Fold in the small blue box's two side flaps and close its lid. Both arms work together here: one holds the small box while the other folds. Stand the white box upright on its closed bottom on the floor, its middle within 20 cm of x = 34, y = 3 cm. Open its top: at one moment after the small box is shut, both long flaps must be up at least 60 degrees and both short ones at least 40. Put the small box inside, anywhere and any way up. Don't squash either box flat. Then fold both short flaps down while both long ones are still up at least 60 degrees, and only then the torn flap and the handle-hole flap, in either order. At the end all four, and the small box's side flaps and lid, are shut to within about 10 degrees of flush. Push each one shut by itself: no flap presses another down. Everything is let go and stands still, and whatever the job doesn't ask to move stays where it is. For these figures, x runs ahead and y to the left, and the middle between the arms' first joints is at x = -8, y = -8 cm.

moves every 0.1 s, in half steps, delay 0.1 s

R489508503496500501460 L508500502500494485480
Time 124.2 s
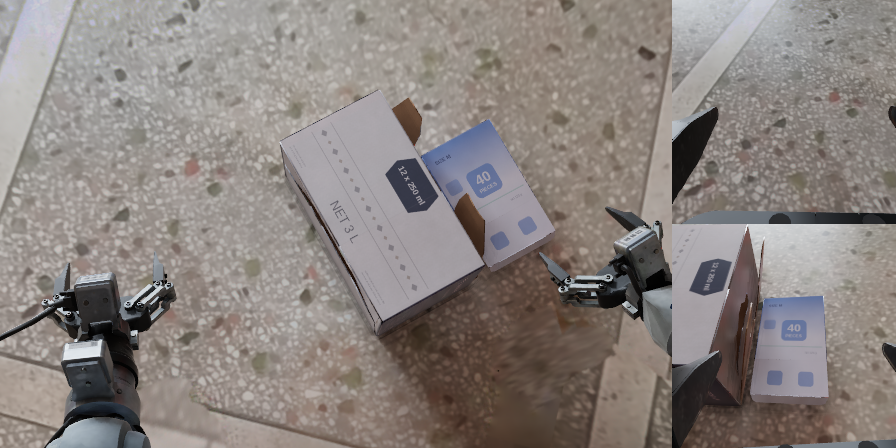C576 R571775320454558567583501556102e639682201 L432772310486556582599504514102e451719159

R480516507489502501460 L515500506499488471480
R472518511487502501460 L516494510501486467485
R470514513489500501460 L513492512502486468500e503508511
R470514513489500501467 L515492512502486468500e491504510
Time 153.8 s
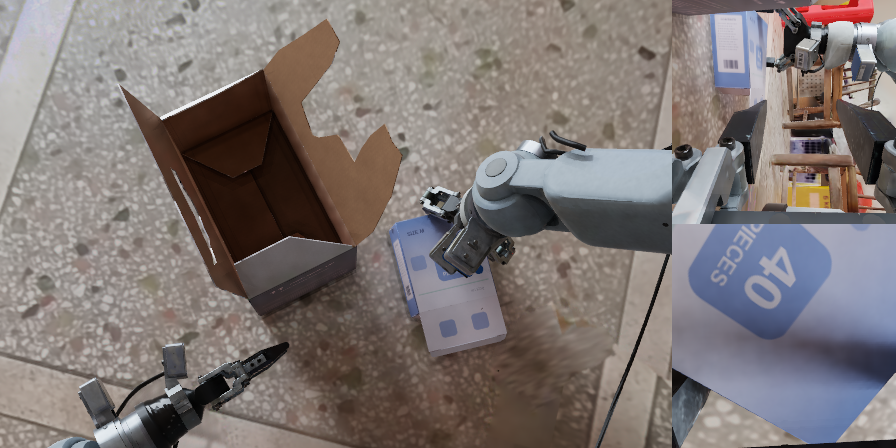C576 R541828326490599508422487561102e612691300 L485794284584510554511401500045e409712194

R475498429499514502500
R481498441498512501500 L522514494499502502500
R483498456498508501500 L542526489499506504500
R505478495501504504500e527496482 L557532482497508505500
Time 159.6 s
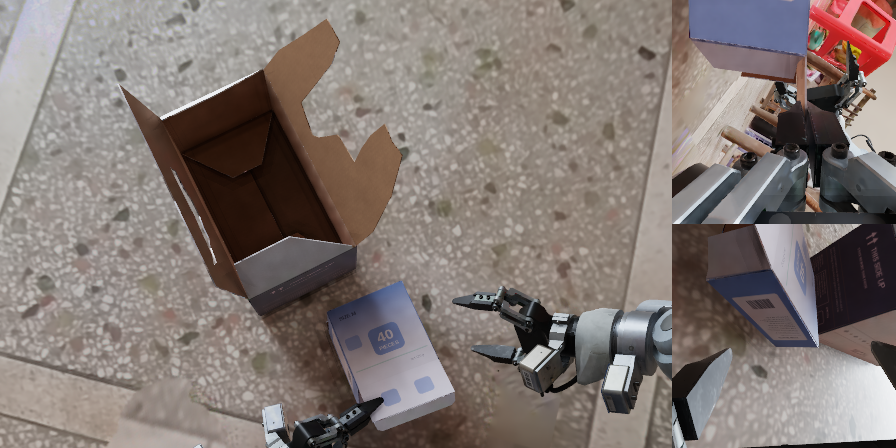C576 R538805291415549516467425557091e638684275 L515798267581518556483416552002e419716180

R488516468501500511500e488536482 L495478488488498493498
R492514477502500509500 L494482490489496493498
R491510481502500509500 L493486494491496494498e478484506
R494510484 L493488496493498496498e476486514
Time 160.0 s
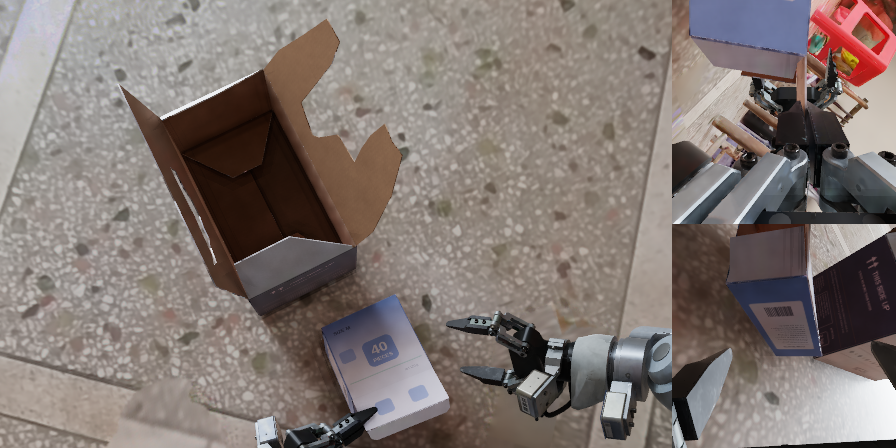C576 R536807286411543517473422556091e636690273 L514796265580519556478421557002e415712178

R494508484501498504500 L497490497495500497498
R493506486 L499490498495500497498
R493508486501500504500 L499490496495498497498
R493506486500500506500 L495490495495498497498
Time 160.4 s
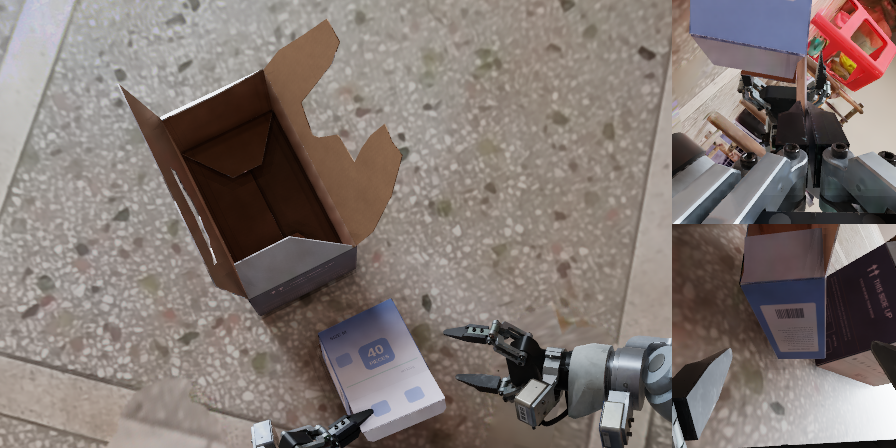C576 R535808283410540517475421556091e635693272 L513795264580520556476424561002e412710180

R495508486 L497492495e482490514
R500506494 L498494501e483492516
R499502496 L501494502
L501494502
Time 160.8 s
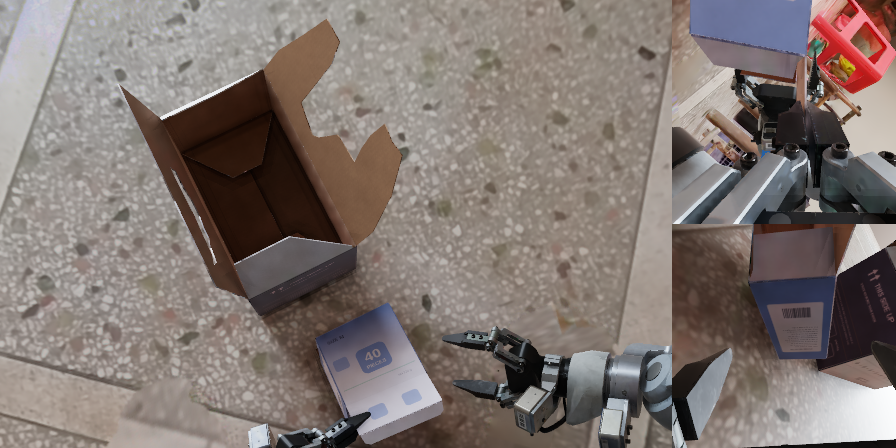C576 R535809282409538517477420556091e634695272 L512794263580520556475426562002e410709181

L501494502
L501494502
hold
hold
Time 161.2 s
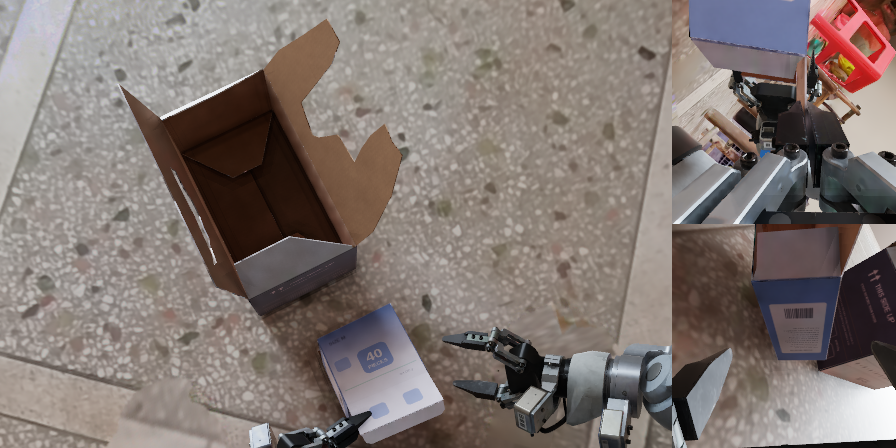C576 R535809282409538517477420556091e633695272 L513794263580520556475426562002e410709181

hold
hold
R471510507501500502500
R444522514505500505500
R451518514505502505500
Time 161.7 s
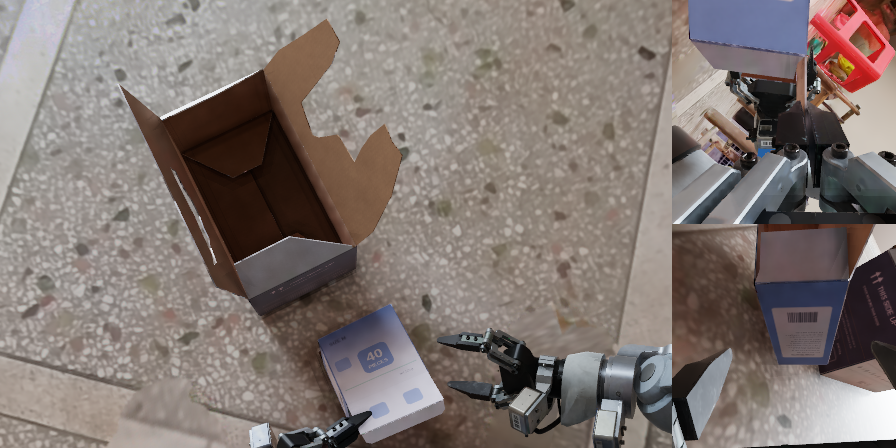C576 R531810281409537517478420555091e632697272 L513793263580520556475426562002e410709181

R462516517
R460520516 Le490496516
R450518516 Le489496520
R454516519
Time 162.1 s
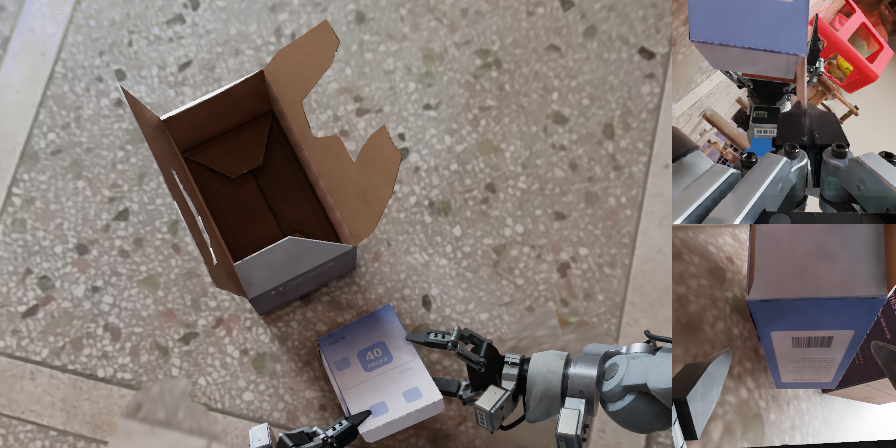C576 R522814283408535518479419555091e626704272 L512793264580520557475426562002e409709182

R476510514502500501465
R493504511502500501465
R504502509502500501474
R500500506500500500492
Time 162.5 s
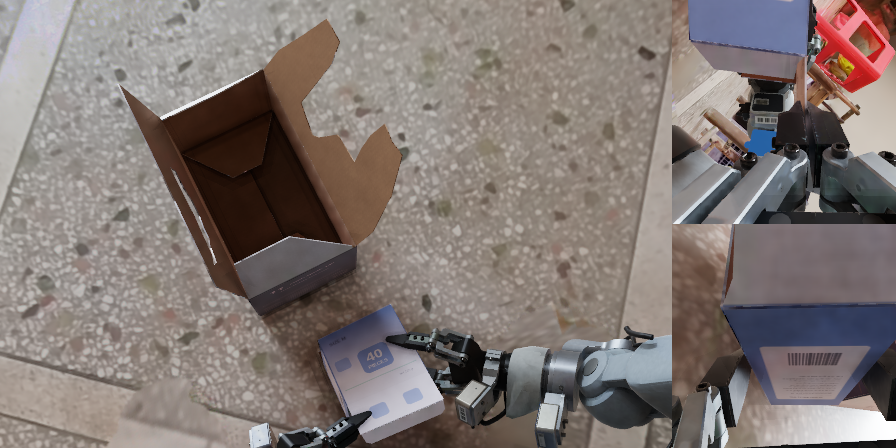C576 R517816285408535518480418554063e623707272 L513793263580520556475426562002e408708183

R498500506500500500494
R499500504500502500494
R499498504500502500494
R501498504500500500504 L498500499498500499530
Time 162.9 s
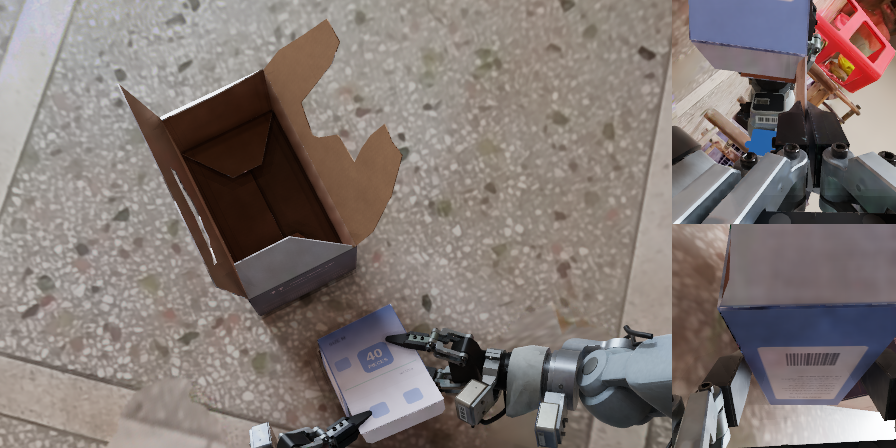C576 R517816285408535518480418554062e623707272 L513793264580520556475426562002e408708184

R501498504 L497500497498500499530
L479496484500500500524
L460492471500500500507
R501498496485500494500 L450494462e468464498
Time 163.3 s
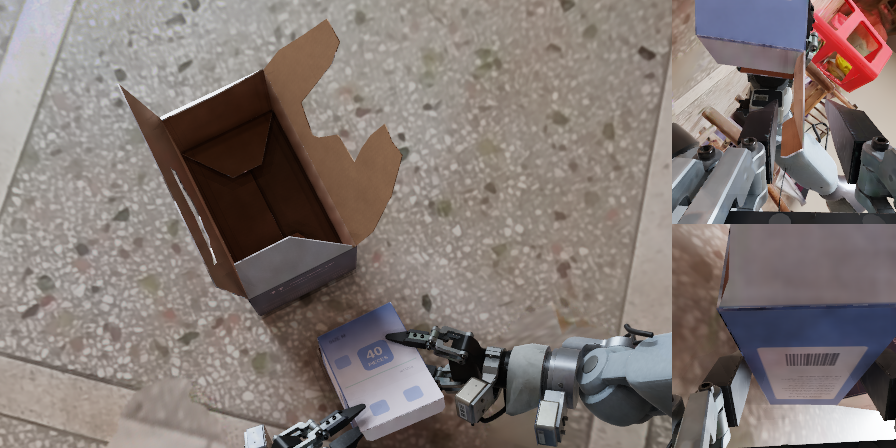C576 R517816285408535518480418554062e624705273 L508792261580519557474426562031e406705183

R501496496473500486500 L454490463e467464499
R499490496467498485500 L470492482504506516469
R496488493466498487500 L484494500508512531469
R495488495466498487500e519474507 L494486515512514534479
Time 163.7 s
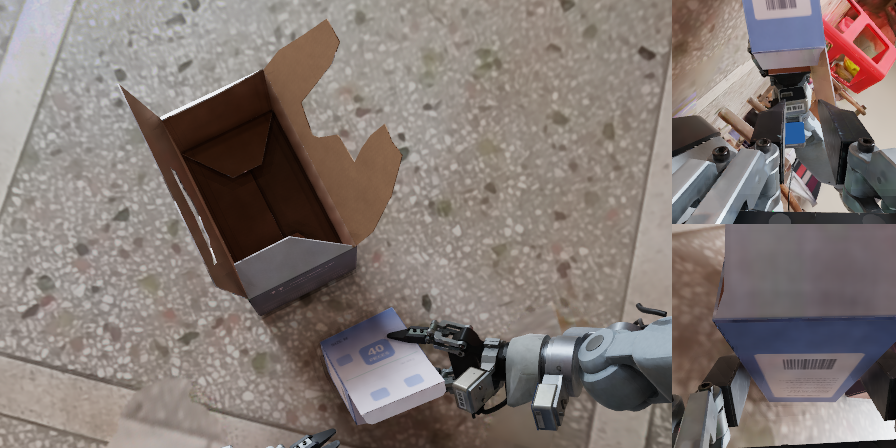C576 R518816285413548509472435571062e627700275 L501792256579528554486422561002e400698183

R495488495466498487500e515478506 L493482519512514534500
R497490497466500487500 L492484516509514536500
R495492497466498489500 L492482516512514534500
R495494497468498487500 L493482517512514534500
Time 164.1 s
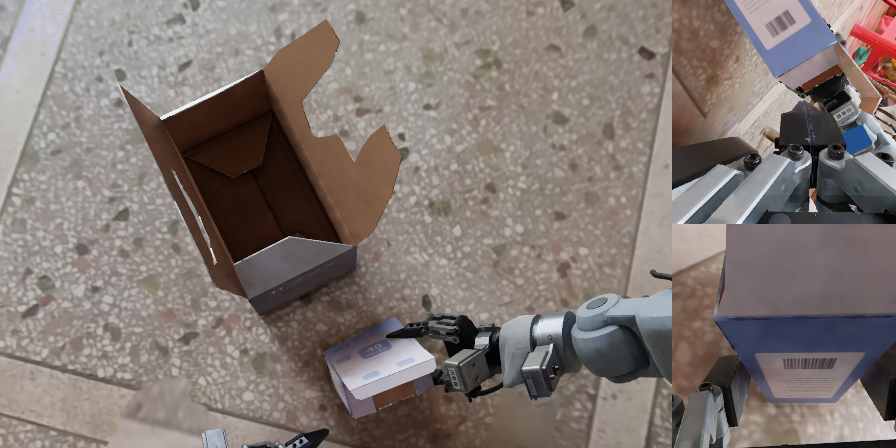C576 R518816283417556496467456583062e629697278 L499791258576543549509418557000e395691183

R498496501468498487500 L492486516511514536500
R499498498466498487500 L495484519512514534500
R498502499469498485500 L497484520510514534500
R500504500471500486500 L501484521510514534500
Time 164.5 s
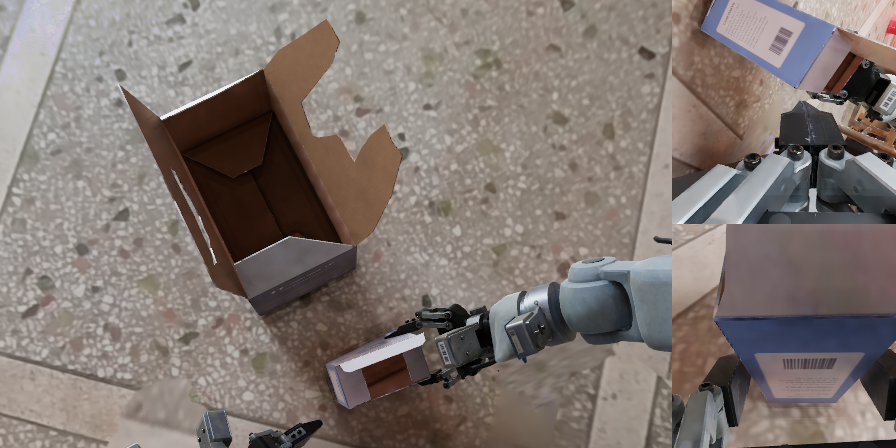C576 R518816282424562479462485591062e626695282 L496790261566560545540421547000e392687185

R500506500470500488500 L504482524512514534500
R502510501480498490500 L521484530512514534500
R501512504489498493500 L538484537510514534500
R502508501e495510495 L548484538508510523500
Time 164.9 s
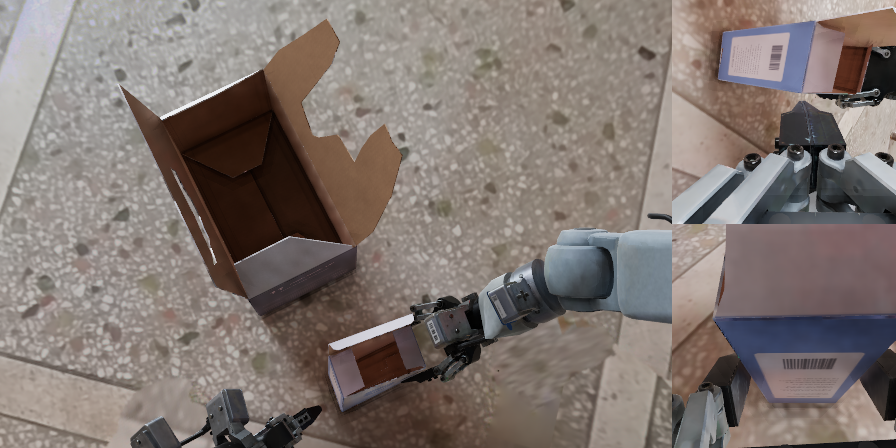C576 R518817282429563469462502592062e623696285 L498789266553573543564432537000e393690188

R501504498e500508492 L541486532507506512500e527550514
L529496522504504509500e525540509
R501502496 L522496518502502509500
L519496515502502507500
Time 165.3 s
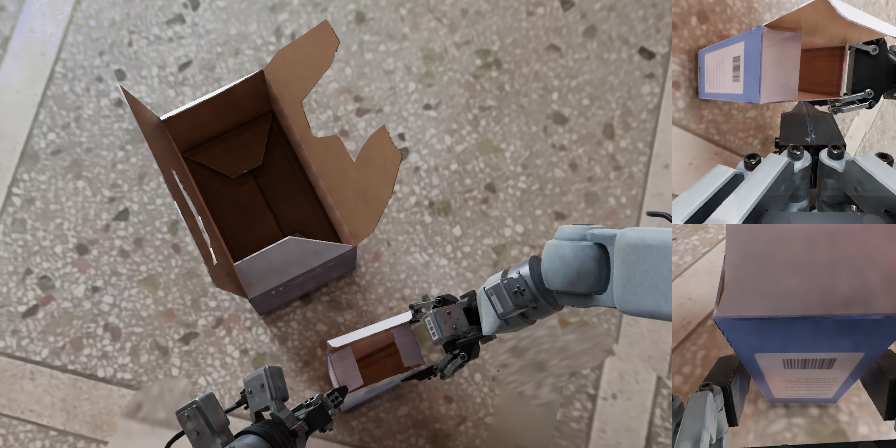C576 R518817282429563469462502592062e623697285 L505788271549575544570436532000e397697191

R501502496 L515496512503502505500
L512500509501502504500
L512498509501502504500
L510498511501502504500
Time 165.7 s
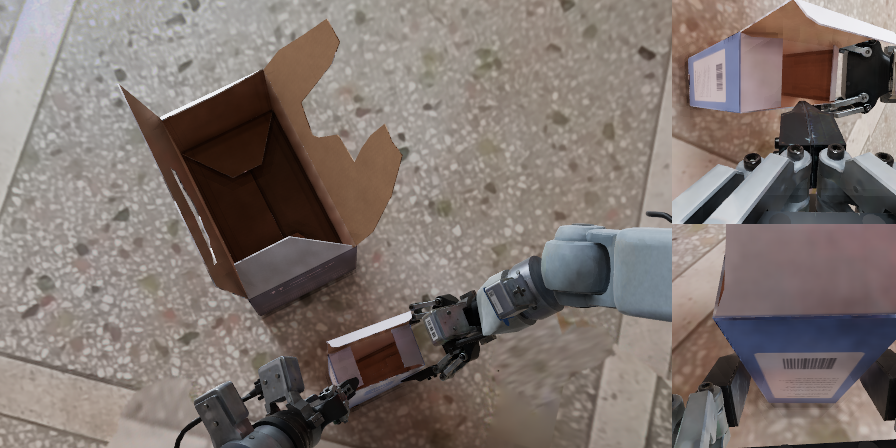C576 R518817282429563469462502592062e623697285 L508787273547576544572438530000e399701193

L510498509501500504500
L508500508
L505500503
hold
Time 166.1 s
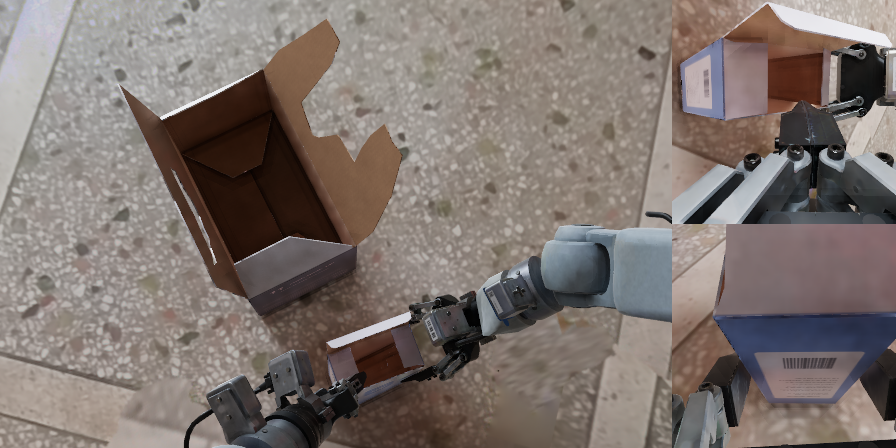C576 R518817282429563469462502592062e623697285 L510787275546577544574439530000e401704194

L496502501
L496502499
hold
hold
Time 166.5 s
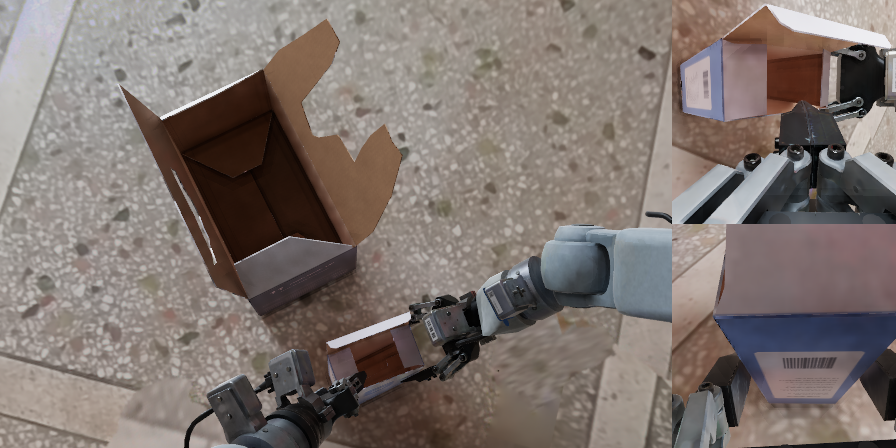C576 R518817282429563469461502592062e623697285 L509787275545577544574440530000e403706196

hold
L526508513499502502500
L551516528
L561516535500504500500
L541530523
L528540518
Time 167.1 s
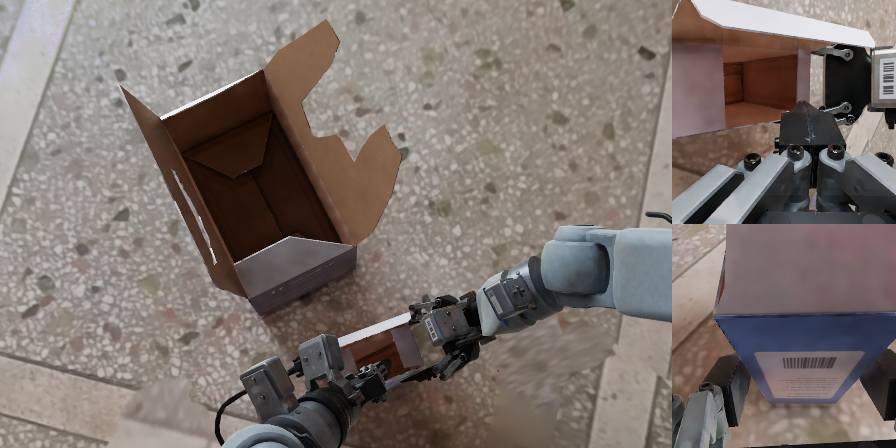C576 R518817282429563469461502592062e623697285 L519790280546578543575440528000e409712200

L514550508
L503552505
L498534499e511508490
L499516498e507504489
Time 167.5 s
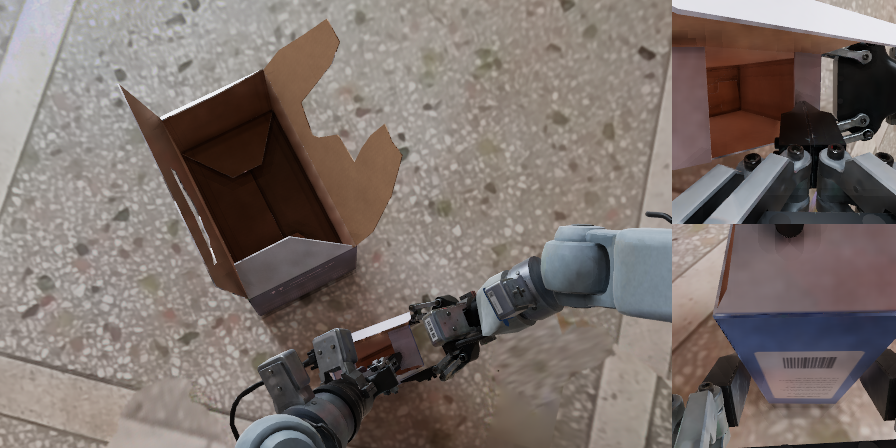C576 R518817282429563469461502592062e623697285 L521798281546578543575440528000e412715201

L488480493
L472454488
L455454484
L445470481
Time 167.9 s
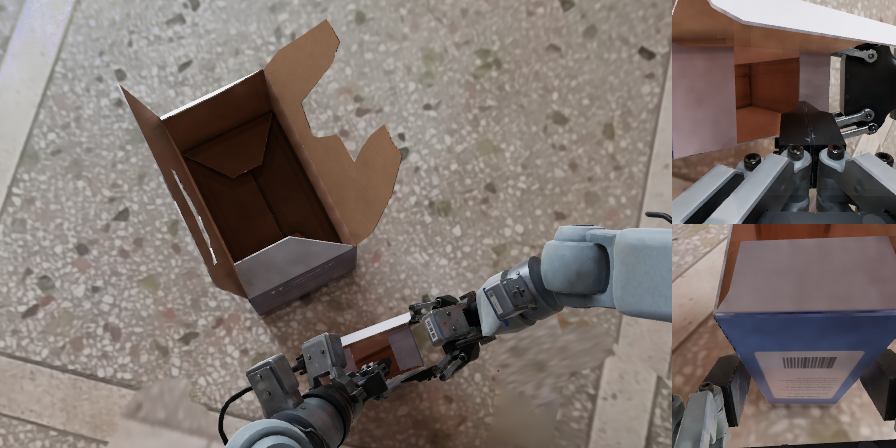C576 R518817282429563469461502592062e623697285 L516792279545578543575441528000e408712198

L455490484
L466502487
L466514487
L472534490e497492479
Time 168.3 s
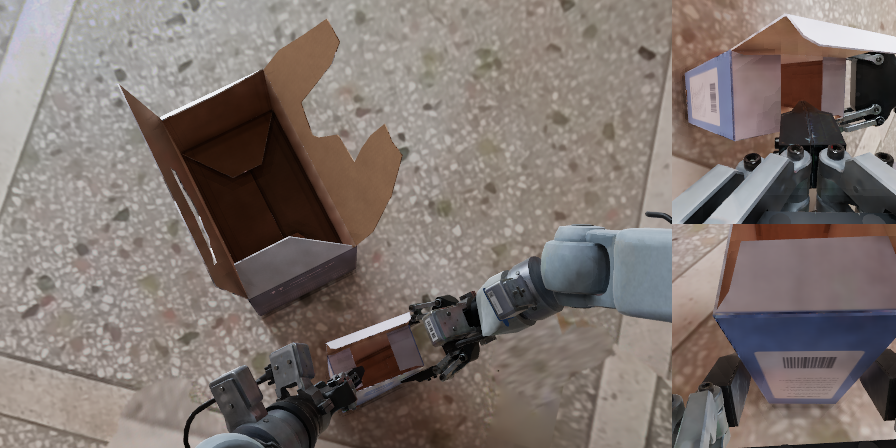C576 R518817282429563469461502592062e623698285 L507793276546578543575440528000e403706195

L488548497e514512485
L500532500
L498514499
L468482496
